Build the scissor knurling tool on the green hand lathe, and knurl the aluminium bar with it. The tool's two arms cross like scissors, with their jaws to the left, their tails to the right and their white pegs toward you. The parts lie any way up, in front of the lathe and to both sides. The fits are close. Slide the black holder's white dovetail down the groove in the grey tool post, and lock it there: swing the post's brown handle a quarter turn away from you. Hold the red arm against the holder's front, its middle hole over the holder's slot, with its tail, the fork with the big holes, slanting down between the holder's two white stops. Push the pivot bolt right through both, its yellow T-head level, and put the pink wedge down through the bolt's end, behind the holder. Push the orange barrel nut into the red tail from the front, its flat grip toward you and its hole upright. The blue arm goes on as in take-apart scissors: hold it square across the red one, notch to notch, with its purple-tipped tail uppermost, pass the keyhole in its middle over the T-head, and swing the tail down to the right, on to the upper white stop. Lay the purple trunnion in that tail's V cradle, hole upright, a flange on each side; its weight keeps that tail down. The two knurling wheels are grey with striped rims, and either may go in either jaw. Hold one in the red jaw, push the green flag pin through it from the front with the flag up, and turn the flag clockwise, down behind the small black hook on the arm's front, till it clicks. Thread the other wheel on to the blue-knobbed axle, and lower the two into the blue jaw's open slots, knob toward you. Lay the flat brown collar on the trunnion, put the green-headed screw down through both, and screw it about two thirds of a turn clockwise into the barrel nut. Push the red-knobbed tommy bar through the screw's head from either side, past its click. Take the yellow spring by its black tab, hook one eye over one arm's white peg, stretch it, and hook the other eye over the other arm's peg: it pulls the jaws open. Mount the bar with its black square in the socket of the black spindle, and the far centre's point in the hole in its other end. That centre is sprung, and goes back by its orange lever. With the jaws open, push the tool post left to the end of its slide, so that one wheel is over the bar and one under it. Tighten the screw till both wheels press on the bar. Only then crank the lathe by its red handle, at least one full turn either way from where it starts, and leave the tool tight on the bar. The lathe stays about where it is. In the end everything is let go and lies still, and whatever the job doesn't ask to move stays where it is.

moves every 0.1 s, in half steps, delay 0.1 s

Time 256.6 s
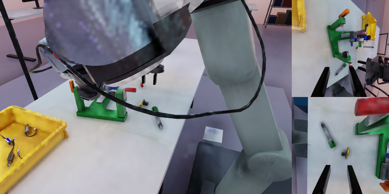C532 R502603438498598482403502523037e524534510 L457581395499579562531442575043e488506304

R517540468498464504500e500528474
R519540468498464504500e502528474
R519538470498466504500
R515536470498468504500
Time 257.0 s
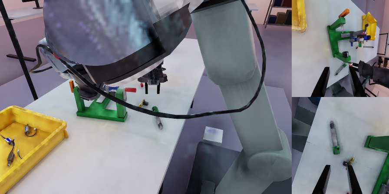C532 R505611431499598480400498495037e523538505 L457581395499579562531442575043e488506304

R512528478498476502500
R510520484498482502500
R504510492500490502500
R500502496
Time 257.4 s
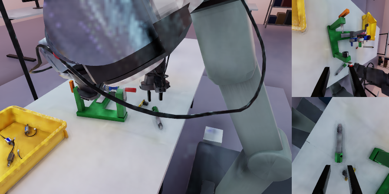C532 R508617426501598479402497479037e522541502 L457581395499579562531442575043e488506304

hold
hold
hold
R500520498502502498500
R500540496502506496500
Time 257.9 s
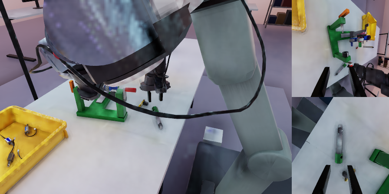C532 R507617426501598479402497478037e522541501 L457581395499579562531442575043e488506304

R506548492500506494500
R506548492500504496500
R506540492
R506530494
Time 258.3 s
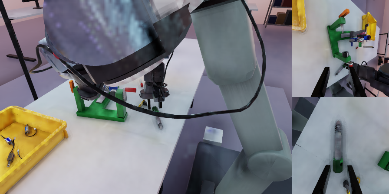C532 R507627425503598480402499481037e523545497 L457581395499579562531442575043e488506304

R504516496
R504506498
R502500498500500498463
R502500500500500498463
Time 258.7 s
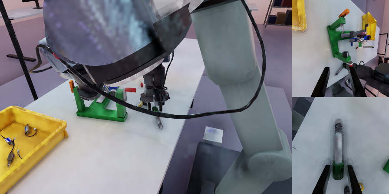C532 R508629424503598480402500482031e524546496 L457581395499579562531442575043e488506304

R500500500500500500475
R500500500500500500474
R500500500500500500474
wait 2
R500484500
R500466500
R496460500
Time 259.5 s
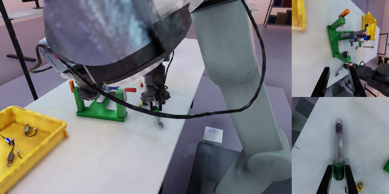C532 R509627424504598480402500481026e524546496 L457581395499579562531442575043e488506304

R496462500e500494510
R498478500e504500506
R500494498
R502500502
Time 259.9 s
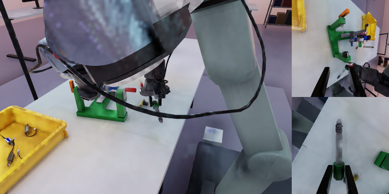C532 R508621424504598480402500481026e523544498 L457581395499579562531442575043e488506304

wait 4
R496492506500494506490
R492484514502490512490
R488474526504482520490
R487468530504478524490
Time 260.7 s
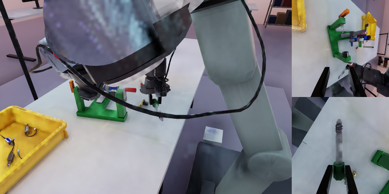C532 R507619426499598481403494476026e523543500 L457581395499579562531442575043e488506304

R485464534504476526490
R485462534505474528490
R485462536505474528490
R487462534505474528490
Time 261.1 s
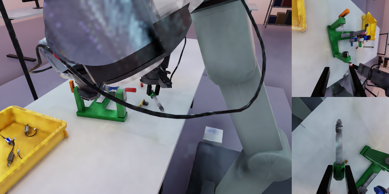C532 R504611433483597482412476458026e524537507 L457581395499579562531442575043e488506304

R485462534505474528490
R487462534505474528490
R485460536505476528490
R487460534505476528490
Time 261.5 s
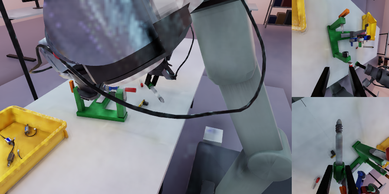C532 R501603440466592480429461442026e528530516 L457581395499579562531442575043e488506304

R485462534507474528490
R487462534506474526490
R485460534505476528490e549460541
R487462536505476528490e555456541
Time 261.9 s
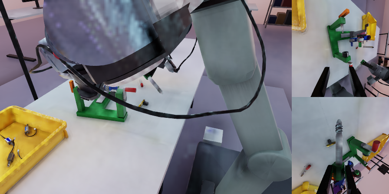C532 R498594446452584475452450428026e535521524 L457581395499579562531442575043e488506304

R491466536504476526490
R489464536504476526490
R489462536504476526490
R489462536504476526490
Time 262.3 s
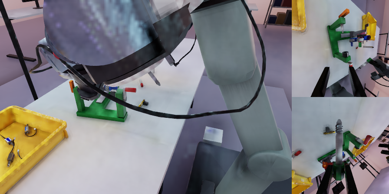C532 R495586453441573466477445420026e547511531 L457581395499579562531442575043e488506304

R489464538504476526490
R489466540507476528490
R487466538507478528490
R485466534506478526490
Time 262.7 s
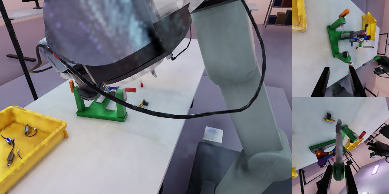C532 R493578460434561456505446416026e559502535 L457581395499579562531442575043e488506304

R479468532506476526490
R477470532504476526490
R473474531506476526490
R469478529509474528490
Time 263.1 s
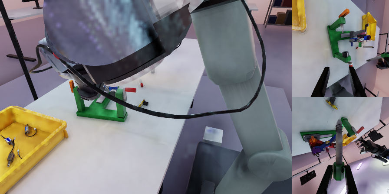C532 R488570465432549446530451418026e567498535 L457581395499579562531442575043e488506304

R459478529509470532490
R450474527511464538490e454488501
R442468523511456542490e442490499
R442466519511452542490e436496497
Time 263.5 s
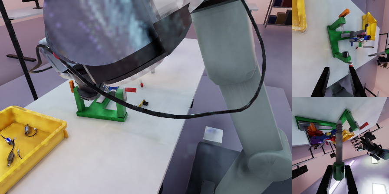C532 R481566470430540440544459420026e565498535 L457581395499579562531442575043e488506304

R444468517511450542490e432504495
R446472517513454538490e434512493
R448476517509468532490
R454476513505474528490
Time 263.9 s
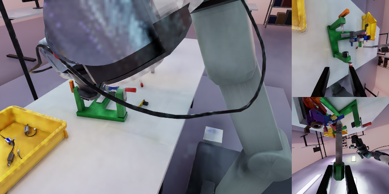C532 R471560473442526423575480437026e554499534 L457581395499579562531442575043e488506304

R456480513504476526490
R458478513504478526490
R470500507504486518490
R482520500502492510490
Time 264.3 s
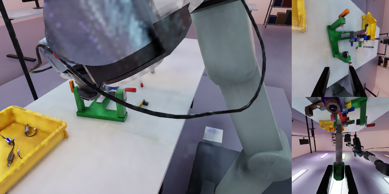C532 R463557476451519415586496450026e545504532 L457581395499579562531442575043e488506304

R494518498
R498506500
hold
hold
